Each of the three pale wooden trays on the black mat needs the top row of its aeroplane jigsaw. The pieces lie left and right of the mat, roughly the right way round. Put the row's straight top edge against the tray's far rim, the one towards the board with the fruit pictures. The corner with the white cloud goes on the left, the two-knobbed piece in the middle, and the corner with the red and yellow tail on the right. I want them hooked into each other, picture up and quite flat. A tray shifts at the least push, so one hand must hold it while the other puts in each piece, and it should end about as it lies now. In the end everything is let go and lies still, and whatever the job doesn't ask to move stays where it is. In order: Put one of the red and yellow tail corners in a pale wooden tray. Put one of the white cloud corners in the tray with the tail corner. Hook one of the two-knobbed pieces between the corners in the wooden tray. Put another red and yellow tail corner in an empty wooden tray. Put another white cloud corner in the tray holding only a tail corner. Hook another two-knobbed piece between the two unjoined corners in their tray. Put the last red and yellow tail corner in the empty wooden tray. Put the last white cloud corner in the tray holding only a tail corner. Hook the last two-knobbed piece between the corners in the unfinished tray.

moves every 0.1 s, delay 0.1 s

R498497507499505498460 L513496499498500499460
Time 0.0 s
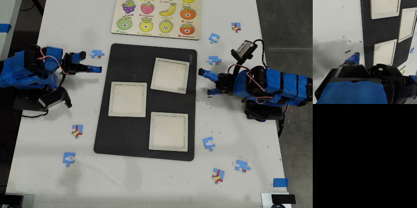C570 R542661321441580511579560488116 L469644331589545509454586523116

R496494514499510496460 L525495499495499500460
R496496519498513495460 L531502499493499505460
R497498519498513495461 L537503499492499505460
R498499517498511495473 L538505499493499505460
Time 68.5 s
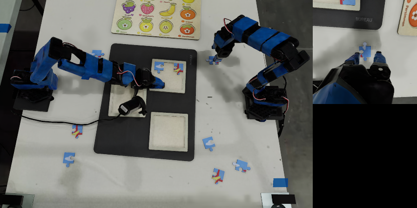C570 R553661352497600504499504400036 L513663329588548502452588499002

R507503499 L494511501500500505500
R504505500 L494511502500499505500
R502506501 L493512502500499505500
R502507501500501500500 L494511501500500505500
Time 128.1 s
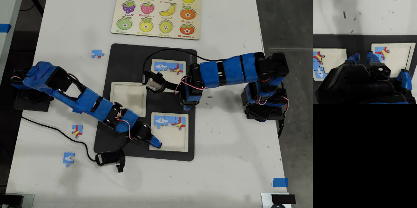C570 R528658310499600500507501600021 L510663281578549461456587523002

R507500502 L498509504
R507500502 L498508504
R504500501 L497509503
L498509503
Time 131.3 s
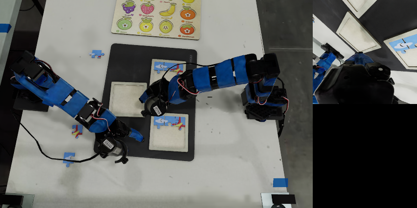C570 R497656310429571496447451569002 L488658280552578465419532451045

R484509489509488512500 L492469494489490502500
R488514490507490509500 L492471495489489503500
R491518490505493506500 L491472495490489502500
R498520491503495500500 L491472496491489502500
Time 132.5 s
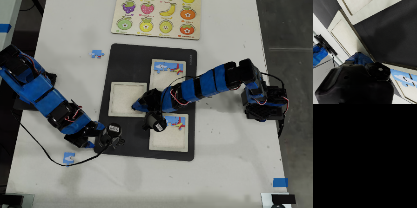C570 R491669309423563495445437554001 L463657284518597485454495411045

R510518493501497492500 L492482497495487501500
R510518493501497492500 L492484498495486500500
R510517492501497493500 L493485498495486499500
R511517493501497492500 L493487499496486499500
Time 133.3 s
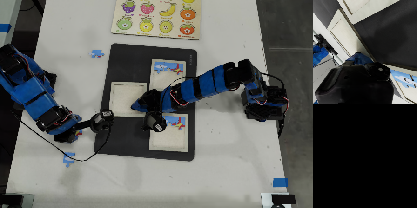C570 R491669309423563495445437554000 L450659291499600505493505400045

R509513495501498494505 L504495493492496494500
R509513495500498494505 L506498491492495494500
R509514494500498494506 L507498490492496493500
R508512495501498495506 L507498490491497493500
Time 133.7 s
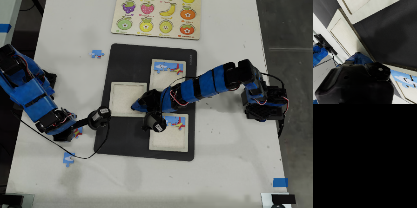C570 R491669309423563495444437554000 L447662292496599509500509400045

R507511496500498495505 L507496490492497493500
R507510495500498495505 L509496489491498493500
R507511496500498495506 L511497487490499492500
R507510496500498496506 L510497488490499493500
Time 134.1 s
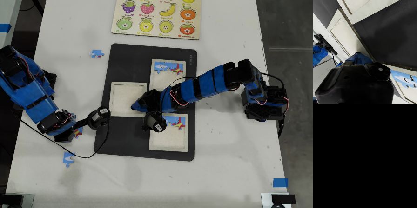C570 R491669309423563495444437554000 L446665293495599510502511401045

R507511495500498495505 L510497488490499493500
R507511495500498495505 L511494488490499493500
R507510496500498496506 L510492488491499493500
R507510496500498496506 L511490487490499493500
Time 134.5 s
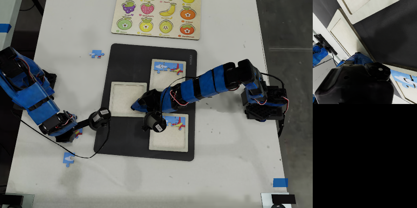C570 R491669309423563495444437554000 L446667293495599511502511401045

R507510496500499495505 L511490487490499492500
R507510496500499495505 L511490487490499492500
R507511496501498495506 L511490487490499493500
R507511496500498495506 L508492490493499494500
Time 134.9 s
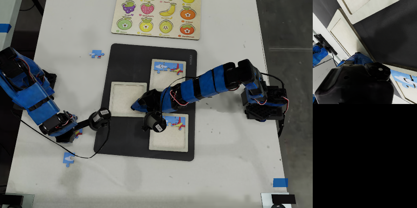C570 R491669309423563495444437554000 L446667292496600509503509400045

R507510496500499496505 L506493493494499496500
R507511496500499495505 L504496496497500497500
R507511496500498495506 L503498498
R507511496501498495506
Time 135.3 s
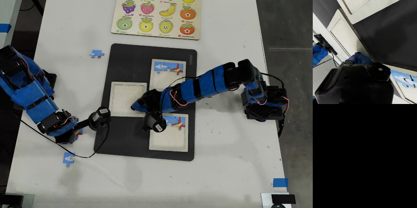C570 R491669309423563495444437554000 L447666291499600505503505400045

R507511495500498495505
R507511496500499495505
R507510496500499496506
R507511496500498495506 L500503500
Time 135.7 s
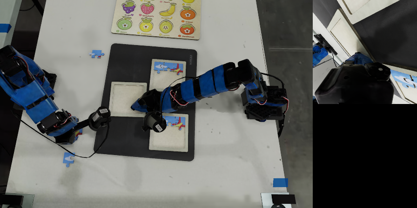C570 R491669309423563495444437554000 L448666291500600504503504400045

R507511496501498495505 L500506500
R507510496500499495505 L499508502
R507510496500499495506 L498507503
R507511496501498495506 L498507503
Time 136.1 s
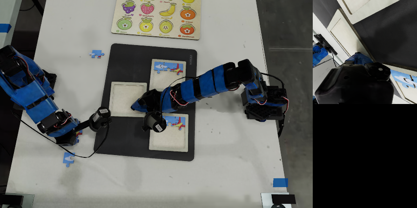C570 R491669309423563495444437554000 L449666289503600500503500400045

R507510496501498496505 L498508503
R507511496500499495505 L497508504
R507511496500499495506 L498508504
R507511496500498495506 L498507503
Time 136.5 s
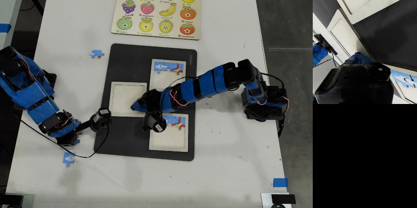C570 R491669309423563495444437554000 L449668289503600500503500400045

R507511496500498495505 L497506504
R507510495500498495505 L498504503
R507510496500499495506 L498503504
R507511496500499495506 L498503504
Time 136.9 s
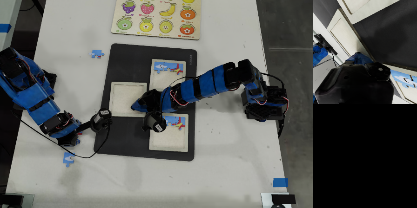C570 R491669309423563495444437554000 L449669289503600500503500400045

R507511496500498495505 L498503503
R507511496501498495505 L498503503
R507510496500499496506 L499501502
R507511496500499495506
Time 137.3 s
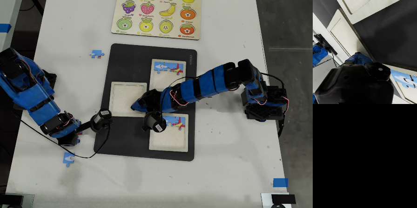C570 R491669309423563495444437554000 L448669290502600502503502400045

R507511496500498495505
R507510496500498495505 L499503501500500500485
R507510496500498495506 L499505501500500500485
R507511496500499495506 L499505501500500500490
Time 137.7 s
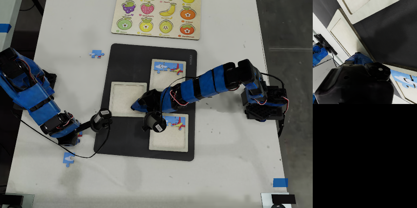C570 R491669309423563495444437554000 L449669290502600501504501400038

R507511495500498495505 L498505501500500500494
R507510496500498495505 L500499500500500500494
R507510496500499495506 L500495500500500500494
R507511496500498495506 L500491499500500500504
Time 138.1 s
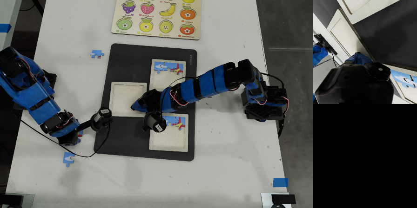C570 R491669309423563495444437554000 L449669290503600500504500400036

R507511495500498495505 L501487497
R507511496500499495505 L512484500
R507510496500498496506 L524481503
R507510496500498496506 L532485508498500499500
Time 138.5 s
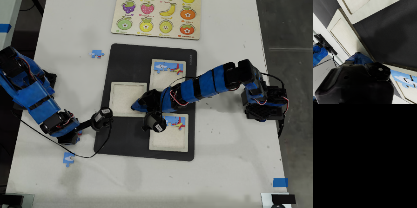C570 R491669309423563495444437554000 L451665290501600503503503400036

R507511496500498495505 L535491511498500499500
R507511496500499495505 L533495513499500500500
R507510496500499496506 L531496516499500499500
R507510496500498496506 L531498519
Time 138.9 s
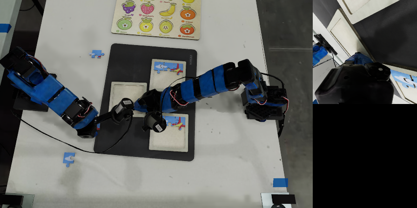C570 R491669309423563495444437554000 L464661294504600500500500400036

R507511496500498495505 L530499520500499500500
R507511496500499495505 L528500522500500499500
R507510495500498495506 L527501525
R507510495500498495506 L525501526
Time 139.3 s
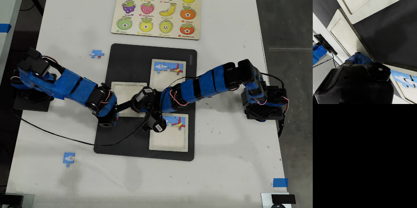C570 R491669309423563495444437554000 L477661302506600499499499400036

R507511496500498495505 L524501528500500499500
R507511496500498495505 L521502528
R508511496500499495506 L517502526
R508511496500499495506 L512502519500499500500
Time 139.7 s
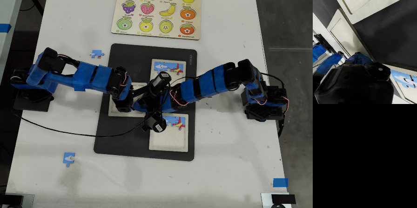C570 R491669309423563495444437554000 L487661313506600500497500400036

R507511496500498495505 L510503516
R507511496501498495505 L509503514500500498500
R507510496500499495506 L507503513
R507510496500499496506 L507504514
